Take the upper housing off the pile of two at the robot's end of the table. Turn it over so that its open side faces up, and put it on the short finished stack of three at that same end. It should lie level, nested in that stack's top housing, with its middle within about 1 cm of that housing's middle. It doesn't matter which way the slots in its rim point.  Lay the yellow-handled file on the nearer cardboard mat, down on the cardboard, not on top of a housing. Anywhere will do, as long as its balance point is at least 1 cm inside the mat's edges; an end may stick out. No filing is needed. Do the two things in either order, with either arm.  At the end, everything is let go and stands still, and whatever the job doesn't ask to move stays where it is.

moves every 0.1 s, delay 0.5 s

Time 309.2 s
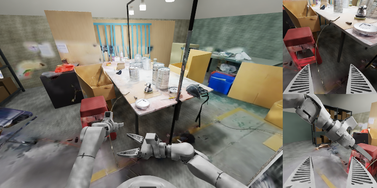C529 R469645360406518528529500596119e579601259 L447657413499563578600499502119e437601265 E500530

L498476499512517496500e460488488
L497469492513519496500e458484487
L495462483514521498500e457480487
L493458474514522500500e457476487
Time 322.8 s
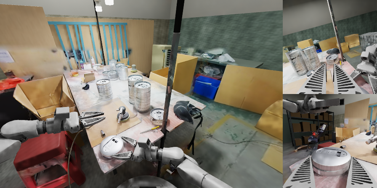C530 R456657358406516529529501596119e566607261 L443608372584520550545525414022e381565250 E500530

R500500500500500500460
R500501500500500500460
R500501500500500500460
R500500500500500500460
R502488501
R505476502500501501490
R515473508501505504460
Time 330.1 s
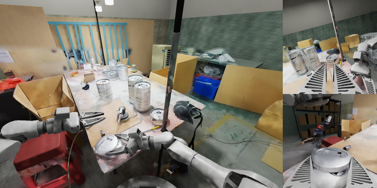C530 R447657361406530517519502598117e563604272 L443608372584519550545524414022e381564251 E500530

R502504498499500500492
R502504498
R502504499
R501504499
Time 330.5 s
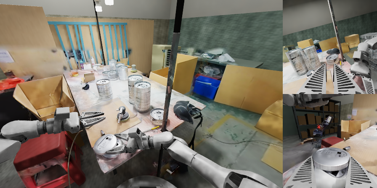C530 R447656362406530518519501598111e563604272 L443608372584519550545524414022e381564251 E500530

R501504498
R502504498
R502504499
R502504499
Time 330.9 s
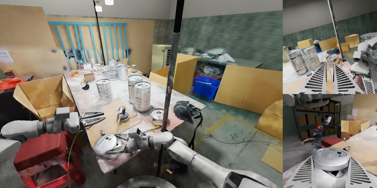C530 R447656362406529518519501598110e563604272 L443608372584519550545524414022e381564251 E500530

R502504498
R502504498
R502504499
R502504499
R502504498
R502501498
R502497499
R501498499
R502501499
R502502499
R502503500
R503503500
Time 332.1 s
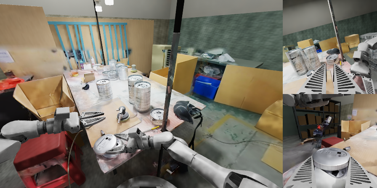C530 R447655361406530517519501598105e563604272 L443608372584519550545524414022e381564251 E500530

R503503500
R500500500500500500500
hold
hold
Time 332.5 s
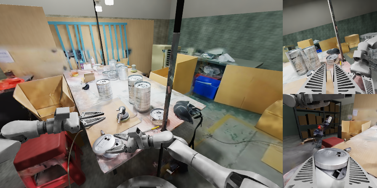C530 R447655361406530517518501598103e564604272 L443608372584519550545524414022e381564251 E500530

hold
R496502498 L500500500500500500518
R491504495 L500500500500500500518
R487503492 L500500500500500500510
R485504489
R485504490
R487503491
R497502493 Le498493504
R505501494 Le498492504
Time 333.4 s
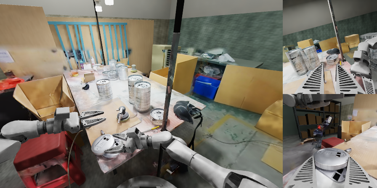C530 R444655360406529518519500598103e562604272 L443608372584519550545524414039e381564251 E500530

R518495494 L498499501
R526488494 L498500501
R526489494
R515496495
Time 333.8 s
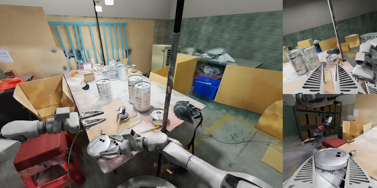C530 R439654358406529517518500598103e562604270 L444609371585519550545524414039e381563251 E500530

R512497496
R513494497
R514495497
R512497497
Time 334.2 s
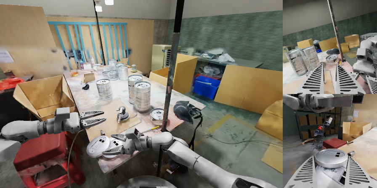C530 R447650356406529517518500598103e568605268 L444608371585519550545524414039e380562252 E500530

R509498497 Le498494504
R507498497 Le498493504
R507499498 L499499501
R507499498
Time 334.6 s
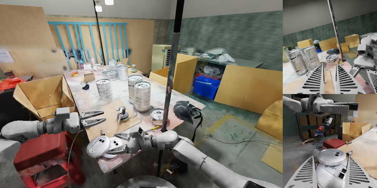C530 R451647355406530517518500598103e573605266 L443608372584519550545524414039e380561252 E500530

R506499498
R506499498
R505499499
R503501499
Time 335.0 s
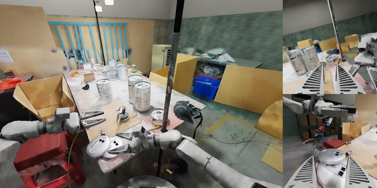C530 R454645354406530517518500598103e575605265 L443609372584519550545524414039e380560253 E500530

R502501499
R502501499
R502501499
R501502499
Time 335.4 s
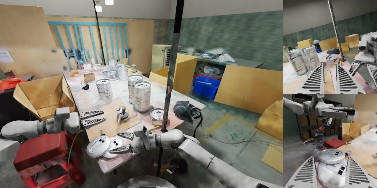C530 R456644354406530517518500598103e577605264 L443609372584519550545524414039e380560253 E500530

R501502500
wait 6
L499501500499499499500e500500500
L497503499496498496500e500501498
L495508497491496492500e501503496
L492514496486494488500e501505493
L490519493483492484500e501507490
L488524490480490481500e501507487
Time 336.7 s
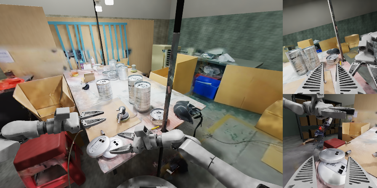C530 R456644354406530517518501598103e577605264 L443608372584519550546524414039e380560253 E500530

L486530485477489478500e501507485
L485533481474489476500e502507483
L486536476473489475500e502506481
L486536472472489473500e502506480
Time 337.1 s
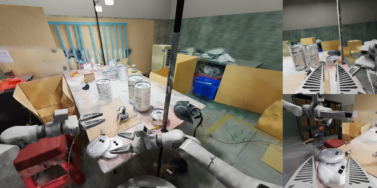C530 R456644354406530517518501598103e577605264 L441611371583513555555501416039e380561250 E500530

L487536468472489471500e502505480
L487533466473489471500e502504480
L488531464475489471500e502503479
L487526464477489471500e502502479
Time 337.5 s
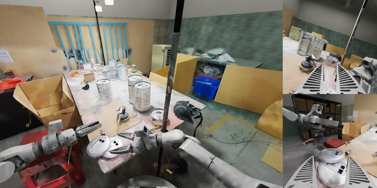C530 R456644354406530517518501598103e577605264 L434622365576505565559454434039e381564244 E500530

L488522464479490473500e502501480
L487517467481491475500e502499481
L487513471484491477500e502499483
L488510474487491480500e502499485
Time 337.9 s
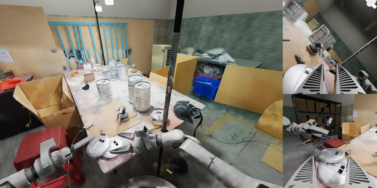C530 R456644354406530517518501598103e577605264 L428634353565501576538413468039e381565236 E500530

L489508479490493484500e502499488
L493505484493495488500e501500492
L494502491496497493500e501500495
L497501495499499497500e501500498
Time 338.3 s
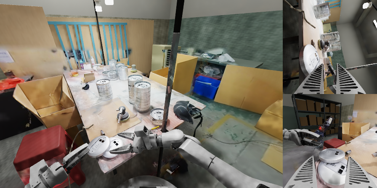C530 R456644354406530517518501598103e577605264 L423640341554499584505400496039e382565229 E500530

L498500499
hold
hold
hold
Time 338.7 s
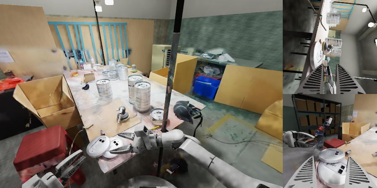C530 R456644354406530517518501598103e577605264 L420642335547500588488401506039e382565226 E500530

hold
hold
hold
hold
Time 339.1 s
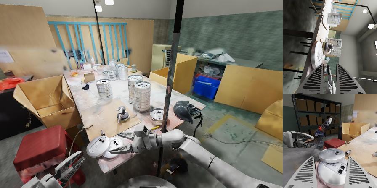C530 R456644354406530517518501598103e577605264 L419642335547499588487401506039e383567226 E500530

L499514505
L499528510
L498529516500499500500
L500524518
L504521516
L504512512
L505504513
L508502513
L506502509
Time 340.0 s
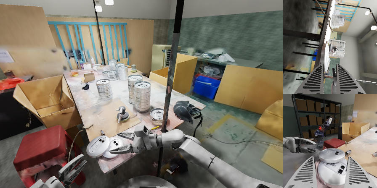C530 R456644354406530517518501598103e577605264 L419655338546500589486401508039e387575231 E500530

L506501507
L506502508
L506501508e504505499
L505500507e504505498
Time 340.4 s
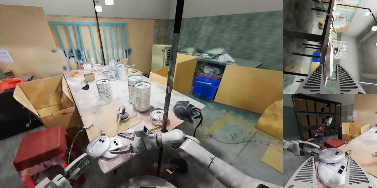C530 R456644354406530517518501598103e577605264 L421658343545499589486401507039e390580235 E500530

L505501504
L504502504
L504500505
L504500505
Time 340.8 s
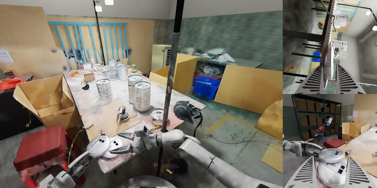C530 R456644354406530517518501598103e577605264 L422658346546499589486401506039e391581236 E500530

L504500504
L503500503
L502500501
hold
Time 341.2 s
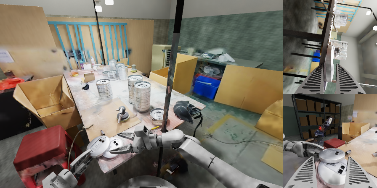C530 R456644354406530517518501598103e577605264 L423658348545499589485401507039e391582236 E500530

hold
L501498501500501501492
L501496501501501501492
L502494501501500500493
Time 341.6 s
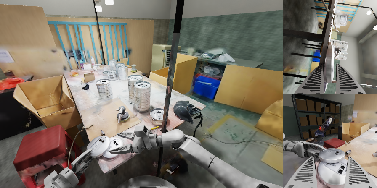C530 R456644354406530517518501598103e577605264 L424658349545500589485401507039e392582236 E500530

L502492502
L502488503
L501488503
L501486503
L501484503
L501483502500500501494
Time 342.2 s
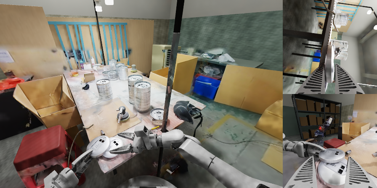C530 R456644354406530517518501598103e577605264 L425657349546499589486401506029e391581235 E500530

L501482501500501501494
L501490499499501500476
L500498499499500500478
L500501499500500500485
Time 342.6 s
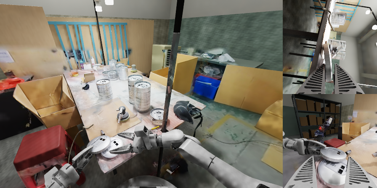C530 R456644354406530517518501598103e577605264 L425651351546499589485401506029e389578233 E500530

L499501500500500501485
L499501500500500501485
hold
hold
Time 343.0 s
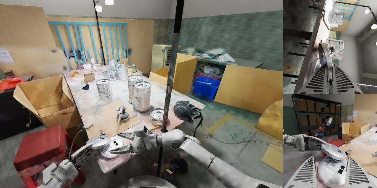C530 R456644354406530517518501598103e577605264 L426646352546499589486401506016e387575230 E500530

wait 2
R515499497 L500494499
R530497494 L500487499
R536497492 L499483499
R521499494 L499490498
R521499494 L502487500
R529495493 L504477504
R534497492 L507473504
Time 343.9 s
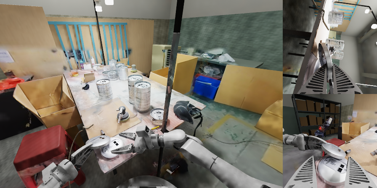C530 R462644353406530517519502598103e580604262 L425644352546499589487401506016e386574229 E500530

R524499493 L506483501
R519500494 L509487504
R517498495 L511487508
R515498496 L511486508
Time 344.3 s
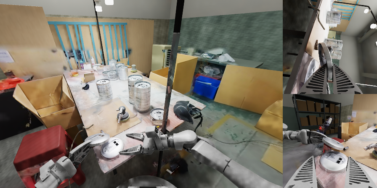C530 R473643351406530518519502598103e587603259 L426637353546499589487401506016e385569226 E500530

R511498497 L508489507
R509498497 L506491506
R507498497 L505492505
R506498498 L504493504
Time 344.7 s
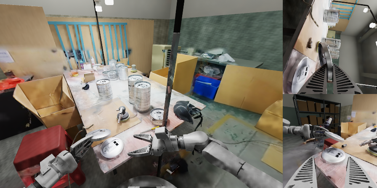C530 R482643349406530517519502598103e593601255 L430631355546500589487401507016e383566224 E500530

R505497499 L503494504
R504497499 L502494504
R504498499 L502494504
R504498499 L503494504
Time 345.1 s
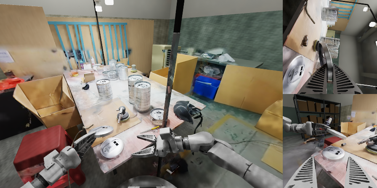C530 R486643348406530517519502598103e596600254 L433627357546500589487401507016e383565223 E500530

R504498499 L502495503
R502498499 L500497502511500520490
L499498501522500541490
R500498500 L498495502526499548490
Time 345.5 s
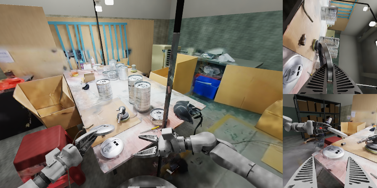C530 R488643348406530517519502598103e597599253 L434626358546500589487401507016e383565223 E500530

R500498500 L498495501527499548490
R500498500 L498496501527499547490
R500497501 L496496503527499547490
R500497501 L494495504527499548490
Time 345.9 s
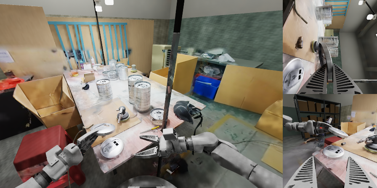C530 R489643348406530517519502598103e597599253 L435625358547501588518402491016e383565222 E500530

L494495504526499546490
L496495503516499527490
L496495503515499525490
L498498501512499521490
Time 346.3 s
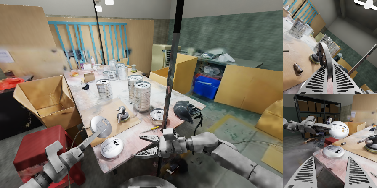C530 R489643348406530517519502598103e597599253 L436625358548501588576449459016e385568221 E500530

L495496503514499524490
L498498502512500522490
L496497502514499524490
L498498501512499522490
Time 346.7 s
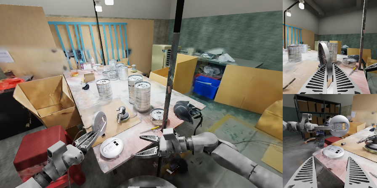C530 R489642348406530517519502598103e598599253 L436625358548502588588508452016e386571223 E500530

L497498502514499525490
L498499502512499522490
L497498502514499525490
L498498501512500522490
